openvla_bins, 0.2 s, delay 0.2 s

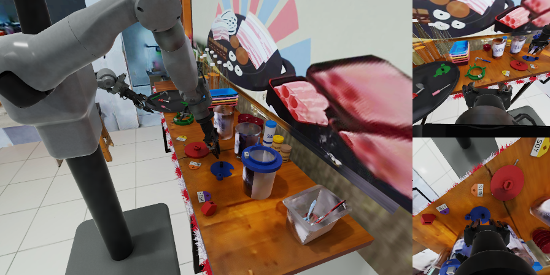R 51 73 876, 33 83 44, 23 -53 82, 33. L -297 -163 1162, 80 49 35, 4 53 -85, 89. Camera 590, -1 -85 -53

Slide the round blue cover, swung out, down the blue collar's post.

131 135 132 128 128 128 93 128 128 128 128 128 128 255
